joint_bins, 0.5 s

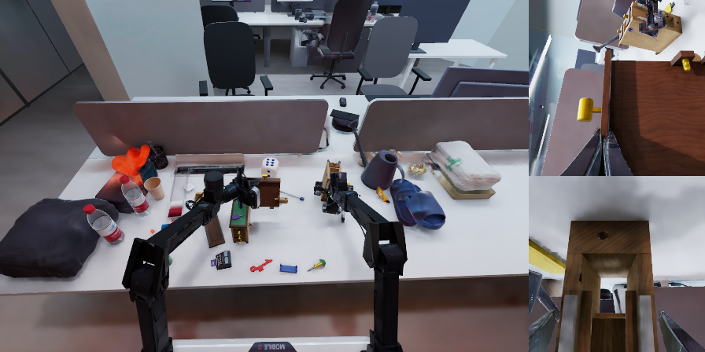R joints 4 129 99 -10 12 -171, 618 -296 82, 75 -15 -64, 19 98 0, 85. L joints -17 112 84 16 36 86, 520 41 235, 58 -80 -17, -28 1 -96, 6. Camera -57 29 865, 69 -2 -72, -2 -100 1

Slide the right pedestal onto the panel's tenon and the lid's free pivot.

128 128 128 130 127 128 62 128 128 128 128 128 128 0
